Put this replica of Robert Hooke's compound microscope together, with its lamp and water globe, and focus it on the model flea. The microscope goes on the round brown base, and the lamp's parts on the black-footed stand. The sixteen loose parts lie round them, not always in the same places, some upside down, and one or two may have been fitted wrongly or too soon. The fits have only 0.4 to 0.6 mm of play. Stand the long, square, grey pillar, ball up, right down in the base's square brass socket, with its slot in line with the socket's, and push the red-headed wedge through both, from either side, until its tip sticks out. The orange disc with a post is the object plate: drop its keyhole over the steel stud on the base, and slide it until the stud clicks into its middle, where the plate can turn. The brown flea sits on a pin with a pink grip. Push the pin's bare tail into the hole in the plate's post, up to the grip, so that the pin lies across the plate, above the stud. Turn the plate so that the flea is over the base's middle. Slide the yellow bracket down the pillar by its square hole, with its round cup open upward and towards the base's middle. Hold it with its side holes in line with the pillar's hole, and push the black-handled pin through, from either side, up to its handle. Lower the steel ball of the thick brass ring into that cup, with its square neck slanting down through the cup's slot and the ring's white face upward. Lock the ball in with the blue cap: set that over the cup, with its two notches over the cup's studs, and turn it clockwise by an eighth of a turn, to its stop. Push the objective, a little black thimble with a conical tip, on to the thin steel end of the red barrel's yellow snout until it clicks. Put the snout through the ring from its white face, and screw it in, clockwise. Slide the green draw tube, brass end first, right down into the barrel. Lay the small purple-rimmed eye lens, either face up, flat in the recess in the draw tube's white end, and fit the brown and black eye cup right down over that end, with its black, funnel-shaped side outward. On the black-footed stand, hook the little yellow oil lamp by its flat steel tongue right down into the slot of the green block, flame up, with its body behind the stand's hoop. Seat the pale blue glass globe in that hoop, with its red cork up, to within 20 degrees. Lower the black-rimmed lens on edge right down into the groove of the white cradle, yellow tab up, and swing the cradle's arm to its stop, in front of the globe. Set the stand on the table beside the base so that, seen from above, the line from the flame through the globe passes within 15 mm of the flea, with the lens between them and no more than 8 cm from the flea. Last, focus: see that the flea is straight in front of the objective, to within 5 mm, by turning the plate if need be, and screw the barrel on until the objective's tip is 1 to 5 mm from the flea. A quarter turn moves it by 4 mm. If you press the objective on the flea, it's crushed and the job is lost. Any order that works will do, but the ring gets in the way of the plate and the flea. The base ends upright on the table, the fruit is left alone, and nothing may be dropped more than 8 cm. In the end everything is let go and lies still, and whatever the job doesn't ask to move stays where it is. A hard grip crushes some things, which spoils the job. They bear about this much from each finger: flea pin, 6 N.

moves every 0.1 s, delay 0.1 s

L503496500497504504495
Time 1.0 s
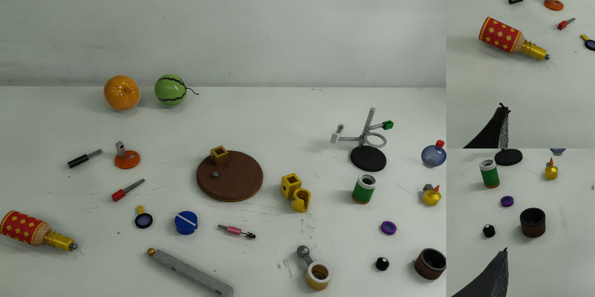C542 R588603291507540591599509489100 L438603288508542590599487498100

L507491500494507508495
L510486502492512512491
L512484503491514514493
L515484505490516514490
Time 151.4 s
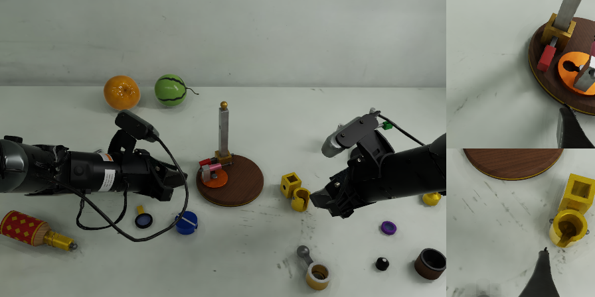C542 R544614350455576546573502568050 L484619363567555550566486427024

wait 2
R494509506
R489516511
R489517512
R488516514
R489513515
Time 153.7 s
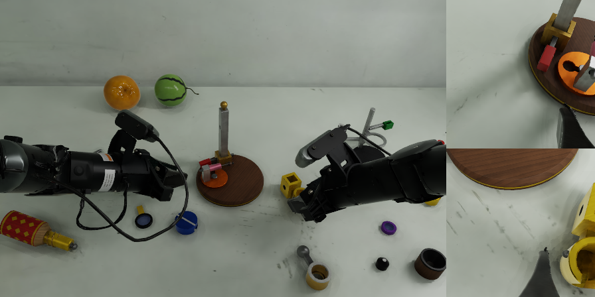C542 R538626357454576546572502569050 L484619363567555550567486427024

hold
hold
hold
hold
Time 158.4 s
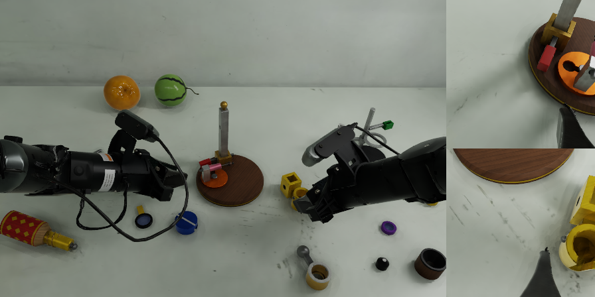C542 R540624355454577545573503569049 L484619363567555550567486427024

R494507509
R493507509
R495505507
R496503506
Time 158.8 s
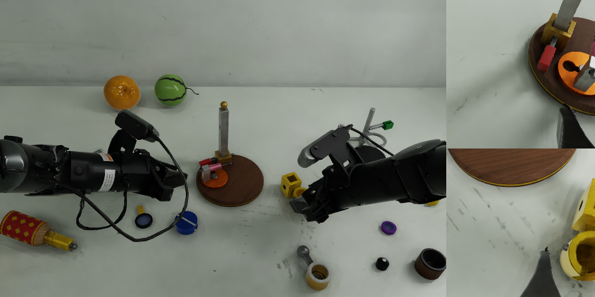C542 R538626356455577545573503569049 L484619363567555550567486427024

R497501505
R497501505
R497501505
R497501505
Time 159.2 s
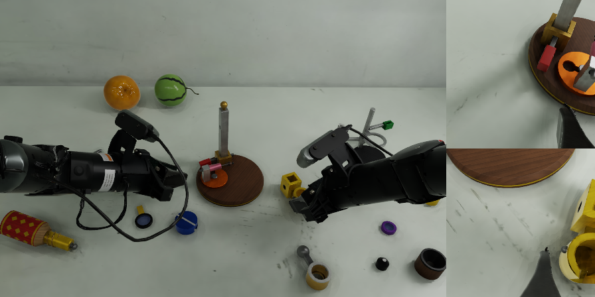C542 R538626356455577546573502568049 L484619363567555550567486427024

R498501504
R499500502
hold
hold
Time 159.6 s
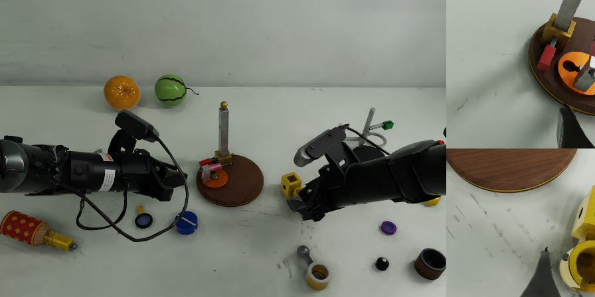C542 R538626357455576546573502568049 L484619363567555550567486427024

hold
R500500500500500501460
R500500500500500501460
R500500500500500500465
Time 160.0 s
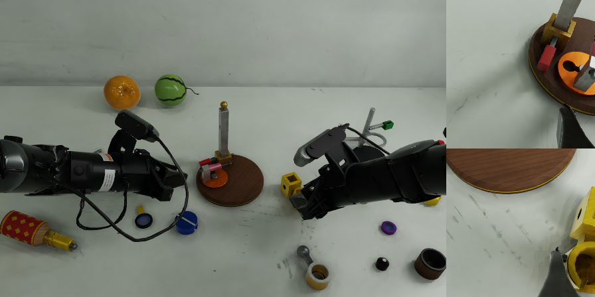C542 R538626358455576547573501568035 L484619363567555550567486427024

R501501500500500500466
R501501499500500500466
R501500500500500500466
R501501499
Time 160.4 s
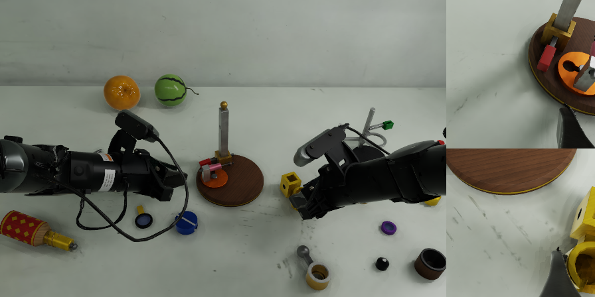C542 R538626358455576547573501568034 L484619363567555550567486427024

hold
hold
hold
R500500499499500500515
R500501499499500500515
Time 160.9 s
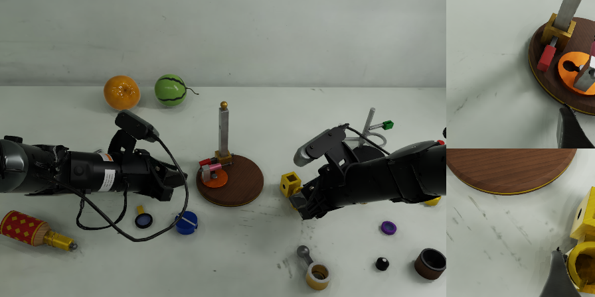C542 R538626358455576547573501568035 L484619363567555550567486427024

R501500499500500500515
R501500500
R504495496
R507489493
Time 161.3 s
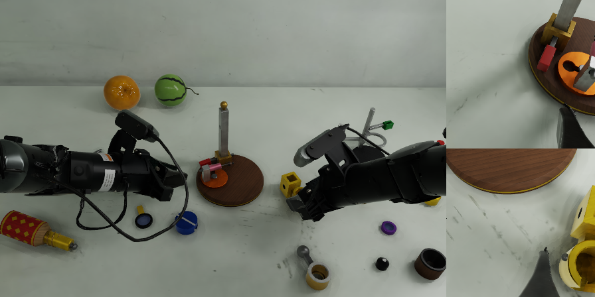C542 R538626357455576547573501568050 L484619363567555550567486427024

R513479488
R517471484
R517469481
R516471480
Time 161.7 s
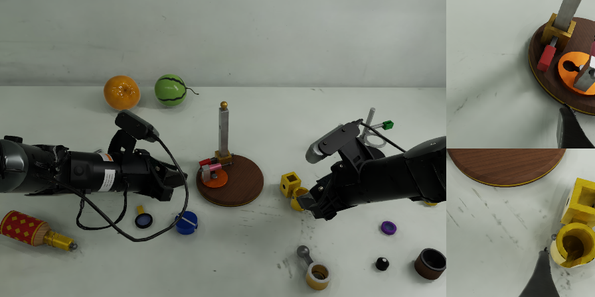C542 R542619353456576548574500568050 L484619363567555550567486427024

R510481486
R505490492
R502496496
R501498497
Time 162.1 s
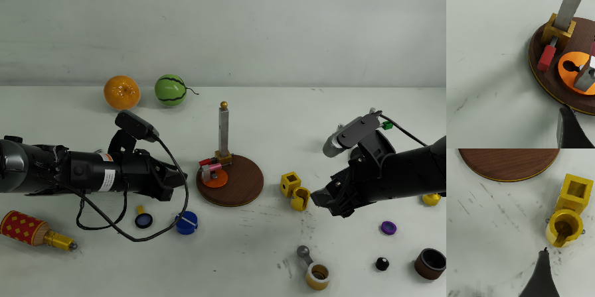C542 R545614351455576548573501568050 L484619363567555550567486427024

R501498498
R500498499
hold
hold
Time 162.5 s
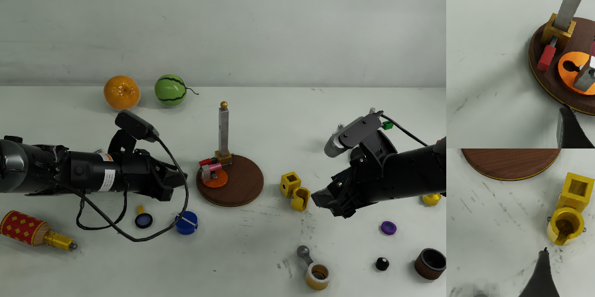C542 R545614350455576547573501568050 L484619363567555550567486427024

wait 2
R495507505
R489514509
R486519513
R485520516
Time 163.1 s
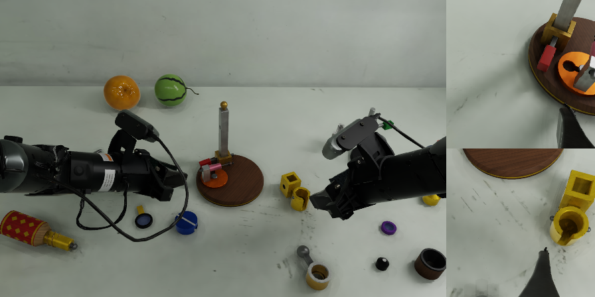C542 R544616351454576546573503569050 L484619363567555550567486427024

R488515515
R490513513
R491511512
R492510511
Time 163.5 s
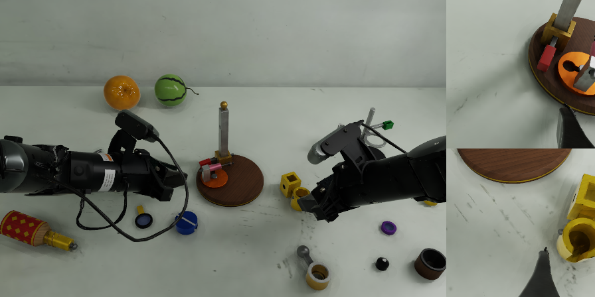C542 R541622354454576546573503569050 L484619363567555550567486427024

R493509510
R494507508
R494507508
R494507508
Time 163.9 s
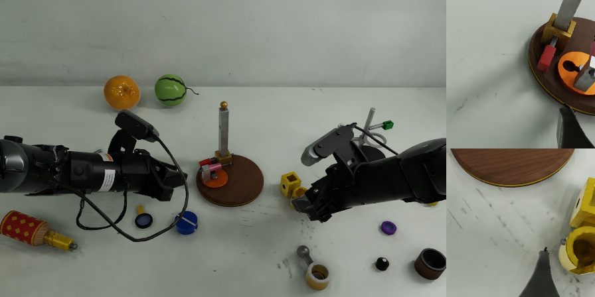C542 R539624355454576546573503569050 L484619363567555550567486427024

R493508508
R495506507
R496503506
R497502504
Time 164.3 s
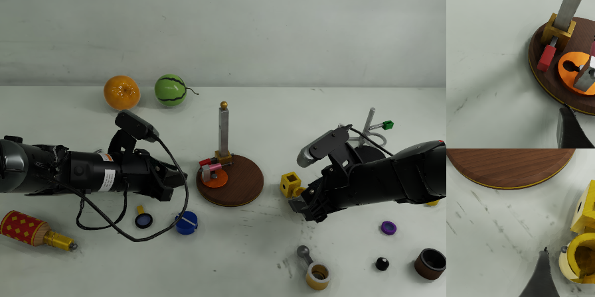C542 R538626357454576546573502568050 L484619363567555550567486427024

R497502504
R497502504
R497502504
R498501503
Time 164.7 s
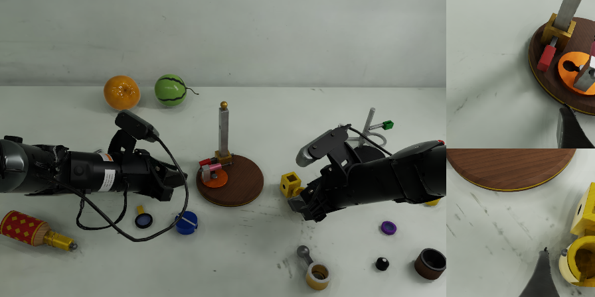C542 R538626357455576546573502568050 L484619363567555550567486427024

R499501502
hold
hold
hold
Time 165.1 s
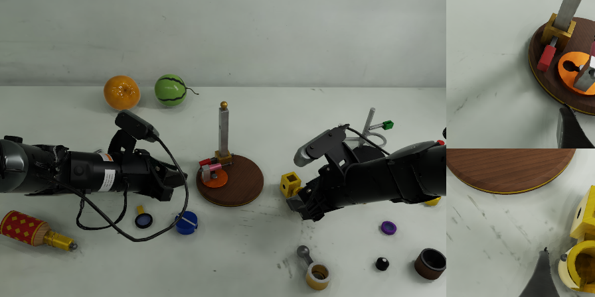C542 R538626358455576547573501568050 L484619363567555550567486427024

R500499500499500500460
R500500500499500500460
R500500499499500500464
R500500499500499499466
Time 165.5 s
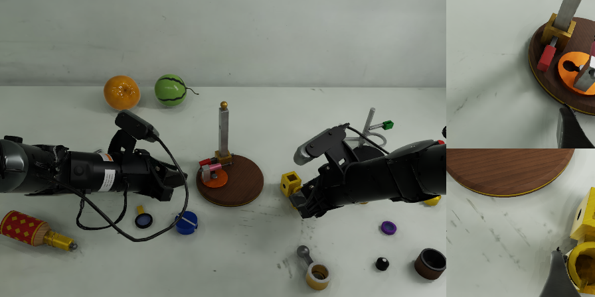C542 R538626358455576547574502567034 L484619363567555550567486427024

R500501499500499499466
R500500499500499500466
hold
hold
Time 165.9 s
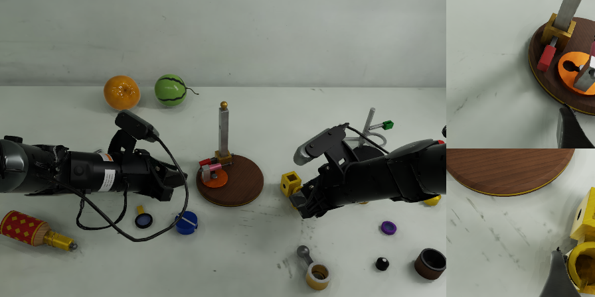C542 R538626358455576547574501568034 L484619363567555550567486427024

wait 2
R500500499499500500515
R500500499499500500515
R500500499500500500514
R501499500
R504494497
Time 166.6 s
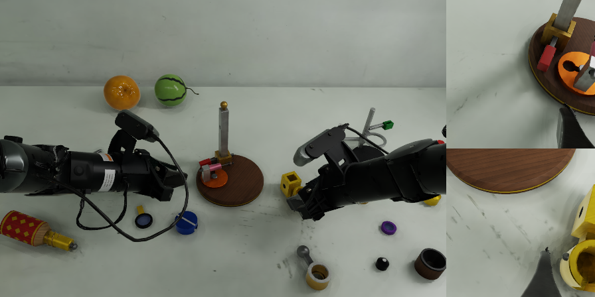C542 R538626358455577546573501568049 L484619363567555550567486427024

R507489494
R512480487
R518473482
R520471481
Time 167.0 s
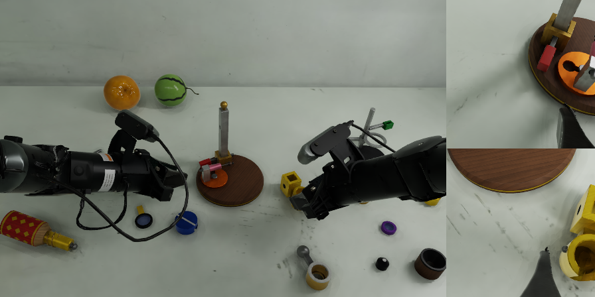C542 R539622355455576547573501569049 L484619363567555550567486427024

R520473481
R514483487
R508492493
R504499497
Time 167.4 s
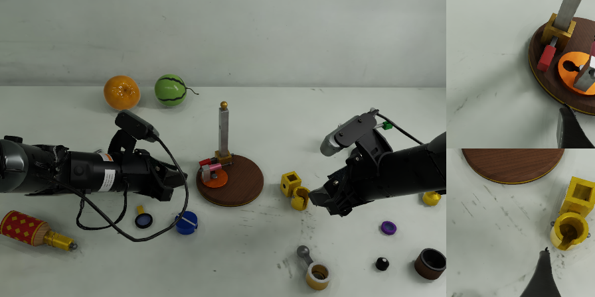C542 R544614351455576547573501569049 L484619363567555550567486427024

R503500498
R503500499
R503500499
R503500499
R502499500
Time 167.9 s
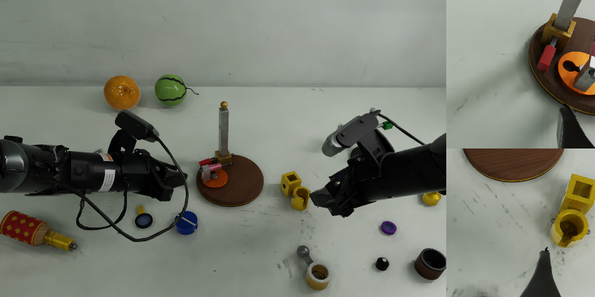C542 R544614350455576547573502568049 L484619363567555550567486427024

hold
hold
hold
R498502503
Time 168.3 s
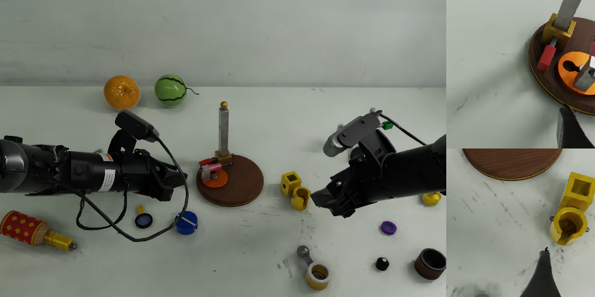C542 R545614350455576546573502568049 L484619363567555550567486427024

R496505505
R492513510
R488519514
R489516513
R489514513
R489512513
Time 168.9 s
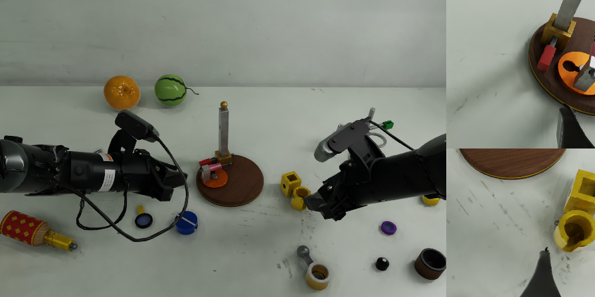C542 R543619352455577545573503569049 L484619363567555550567486427024

R489512513
R490511511
R492508509
R493507508
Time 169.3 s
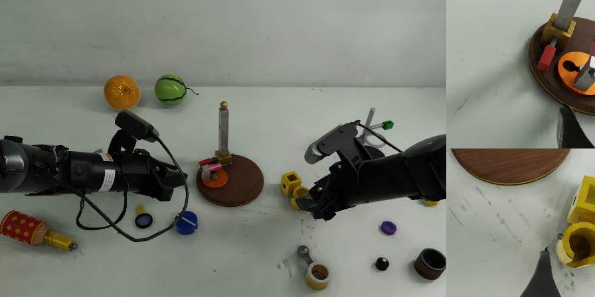C542 R540623355455577546573502569049 L484619363567555550567486427024

R493507508
R493508508
R493509508
R494507507
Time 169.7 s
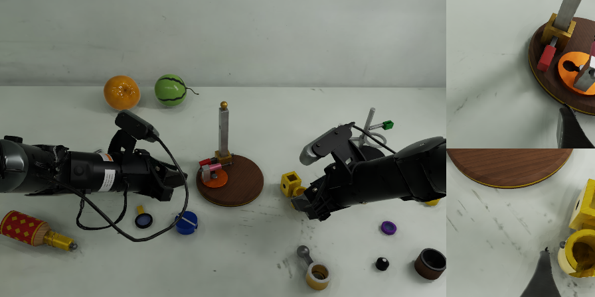C542 R539625356455577546573502569049 L484619363567555550567486427024

R495504506
R496502504
R496501504
R496502503
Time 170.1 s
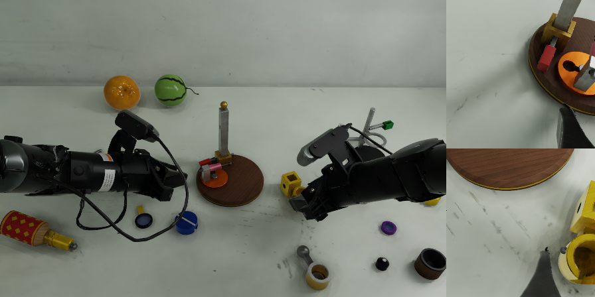C542 R539626357455576546573502568049 L484619363567555550567486427024

R496502503
R497502503
R499501502
hold
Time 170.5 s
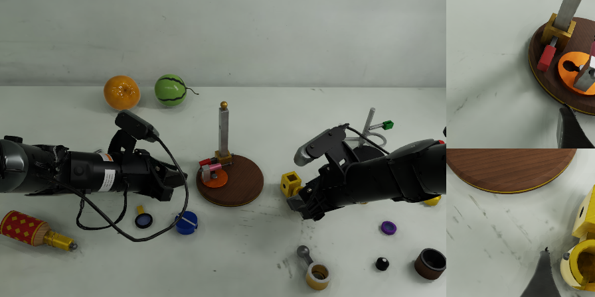C542 R538626358455576546573502568049 L484619363567555550567486427024

hold
hold
R500500500499500500460
R500500500499500500460
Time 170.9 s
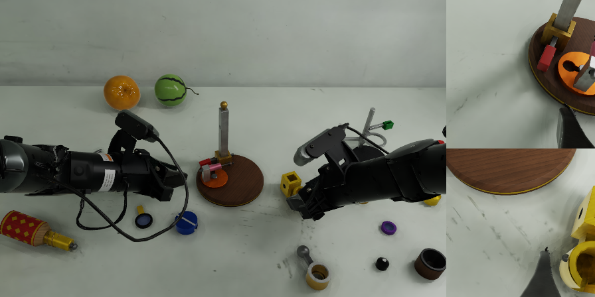C542 R538626358455576547573502568042 L484619363567555550567486427024

R500500500499500500465
R501500499500500500467
R501500499500500500467
R501500499500500500467
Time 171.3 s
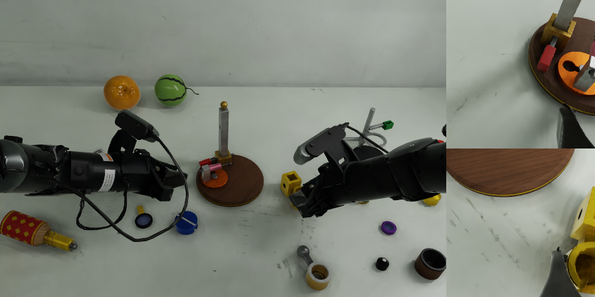C542 R538626358455576547574502568034 L484619363567555550567486427024

hold
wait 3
R500500499500500500515
R500500499500500500515
R501500499500500500515
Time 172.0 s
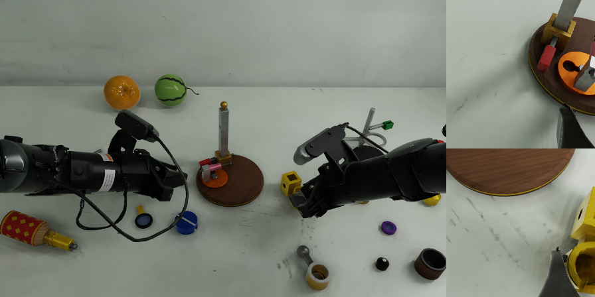C542 R538626358455576546573502568041 L484619363567555550567486427024

R502499500
R504494498
R506488494
R512479488
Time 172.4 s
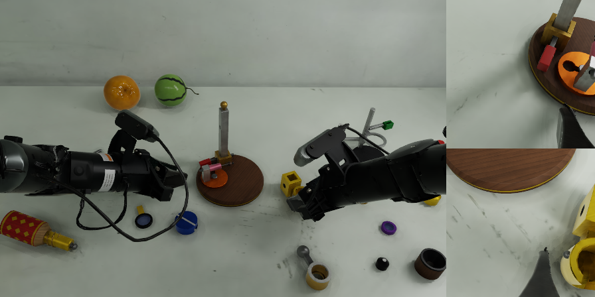C542 R538626357455576546573502568050 L484619363567555550567486427024

R517472483
R518472481
R516473481
R510484486
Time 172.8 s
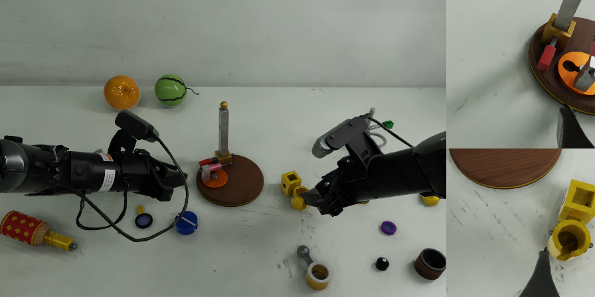C542 R543617353456576548574501567050 L484619363567555550567486427024

R505493491
R502499495
R501500497
R500500498
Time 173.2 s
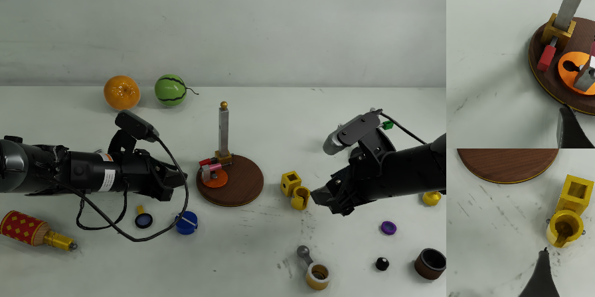C542 R545614351455576548574501567050 L484619363567555550567486427024

hold
hold
hold
hold
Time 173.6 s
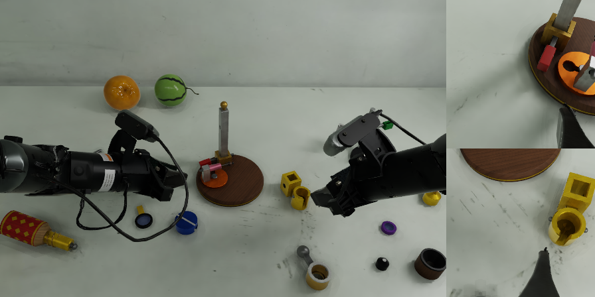C542 R545614351455576547573502568050 L484619363567555550567486427024

hold
hold
R501501503500494500500
R502502504500488499500
R503504506500483499500
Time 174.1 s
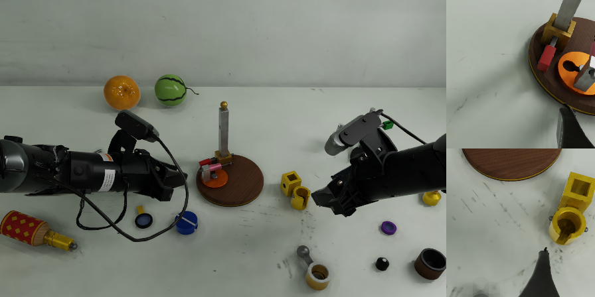C542 R545614351453576545572502570050 L484619363567555550567486427024

R503507506500480499500
R502507505500482499500
R502507504501482500500
R502507504501482500500
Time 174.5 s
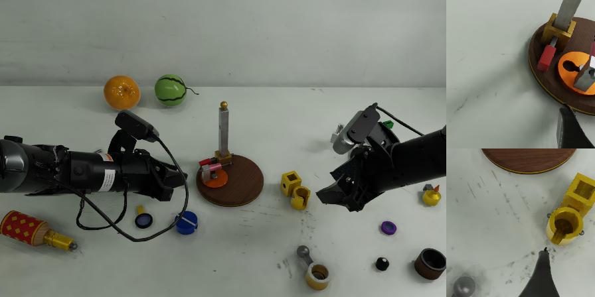C542 R547615353445576535555502583050 L484619363567555550567486427024

R501506503500487500500
R500505501500492500500
R499504500500496500500
R499504501
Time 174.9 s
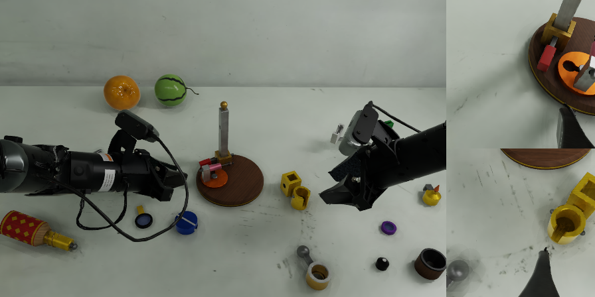C542 R547615353442576529546502589050 L484619363567555550567486427024

R499503501
R499503501
R499503501
R499502501
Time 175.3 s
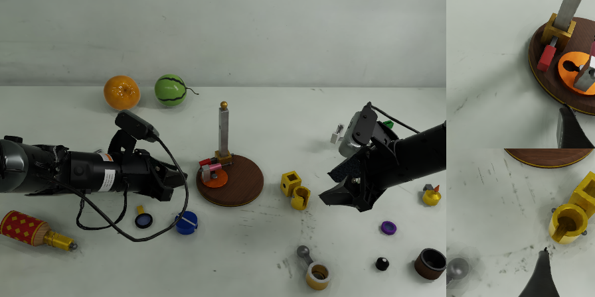C542 R547616353441576528545502589050 L484619363567555550567486427024

hold
hold
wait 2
R493506503
R487514505
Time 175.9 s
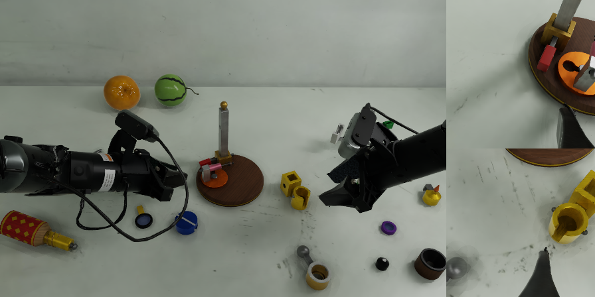C542 R547617354441576528545502589050 L484619363567555550567486427024

R483519508
R482519509
R486514509
R489511508
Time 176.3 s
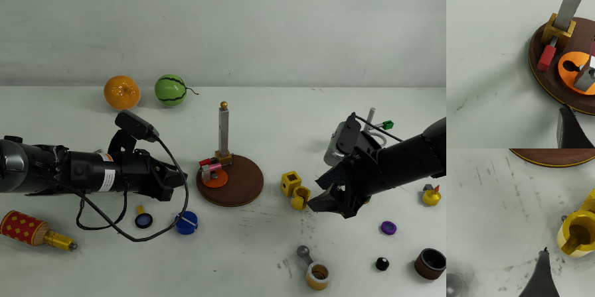C542 R543623355441576527544503590050 L484619363567555550567486427024

R491509507
R491508507
R492507506
R494506505
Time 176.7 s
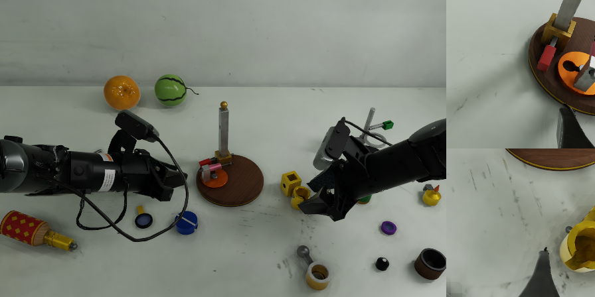C542 R540626356441576527544503590050 L484619363567555550567486427024

R494506505
R494506505
R493506505
R495503504
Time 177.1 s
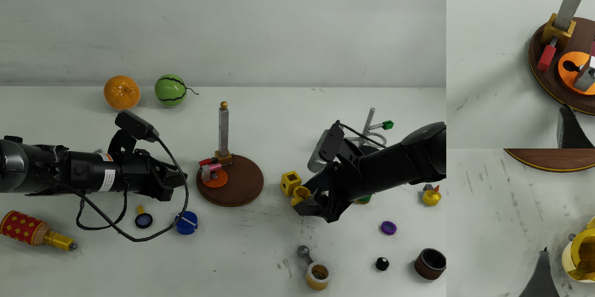C542 R538628357441576527544503590050 L484619363567555550567486427024

R497502503
R498500503
R498500503
R498500503
R498500502
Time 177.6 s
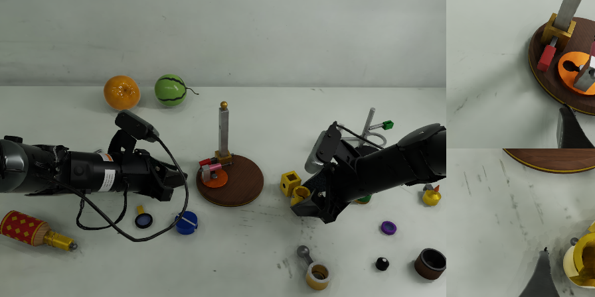C542 R538629358441576527544503590050 L484619363567555550567486427024

R498500502
hold
hold
hold
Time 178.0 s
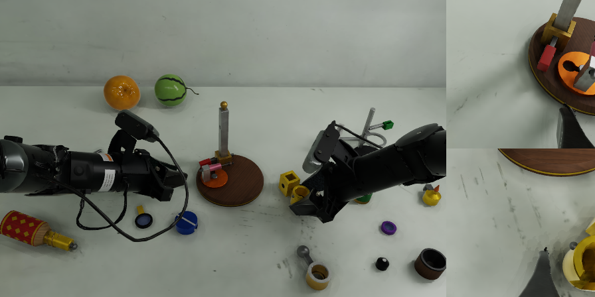C542 R537629358441576528545502589050 L484619363567555550567486427024

hold
R500500500500500499460
R500500500500500499460
R500500499500500500464
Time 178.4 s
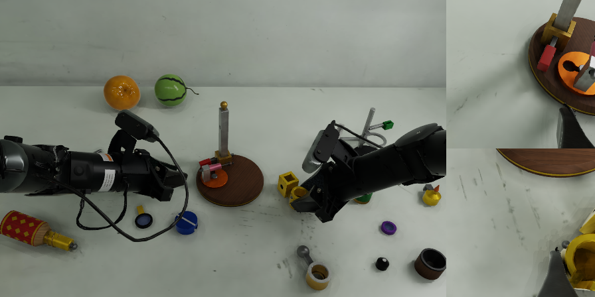C542 R537629358441576528545501589033 L484619363567555550567486427024

R501500499500500500471
R501500499500500500471
R501500499500500500471
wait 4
R500491500 L501493503505501502500
R499482501 L502486506510502504500
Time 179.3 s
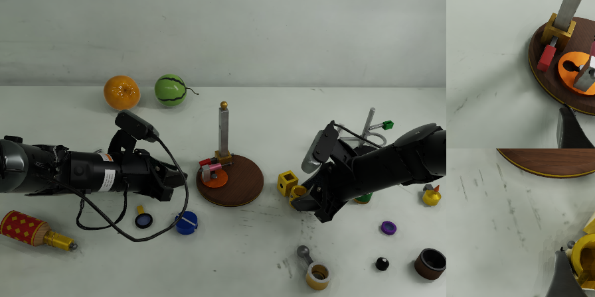C542 R537629358441576529545501589030 L484619363567555550566486427024

R493467506500499501490 L503477510516503505500
R486455512501498503490 L503470513520504506500
R480450516502497504490 L503470512519503506500
R477451515502497503490 L502472511518503506500
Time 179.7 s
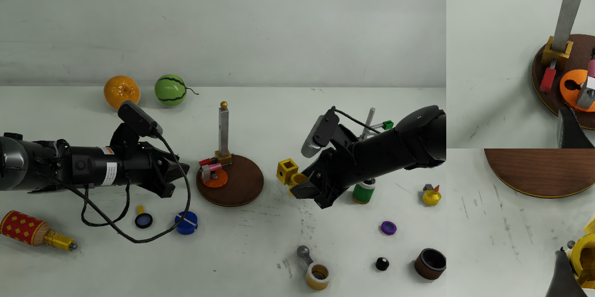C542 R536621361441575529546502589030 L485614365566551555563501423024

R477454514501496503490 L502473511516502505500
R484467508501497502490 L501480509512501503500
R485468506 L501480509511501503500
R485467506 L501478510512502504500
